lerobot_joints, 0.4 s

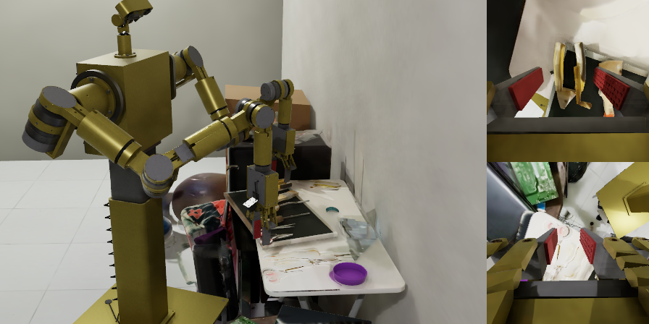R joints -33 91 -140 71 43 -110 -2, 542 -244 115, 0 0 -100, -80 59 0, 35. L joints -121 -99 117 -103 -9 138 -89, 426 332 66, -6 5 -100, 82 -57 -8, 74. Camera 983 -1618 864, -32 88 -34, 94 34 0
{"right_j1.pos": -32.6, "right_j2.pos": 91.1, "right_j3.pos": -140.3, "right_j4.pos": 71.3, "right_j5.pos": 43.0, "right_j6.pos": -110.5, "right_j7.pos": -2.4, "right_grip.pos": 42, "left_j1.pos": -120.8, "left_j2.pos": -98.9, "left_j3.pos": 117.2, "left_j4.pos": -102.5, "left_j5.pos": -8.7, "left_j6.pos": 138.2, "left_j7.pos": -89.4, "left_grip.pos": 89}

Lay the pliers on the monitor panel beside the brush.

{"right_j1.pos": -32.6, "right_j2.pos": 91.1, "right_j3.pos": -140.3, "right_j4.pos": 71.3, "right_j5.pos": 43.0, "right_j6.pos": -110.5, "right_j7.pos": -2.4, "right_grip.pos": 44, "left_j1.pos": -123.8, "left_j2.pos": -98.1, "left_j3.pos": 117.9, "left_j4.pos": -103.4, "left_j5.pos": -13.1, "left_j6.pos": 140.9, "left_j7.pos": -92.9, "left_grip.pos": 90}
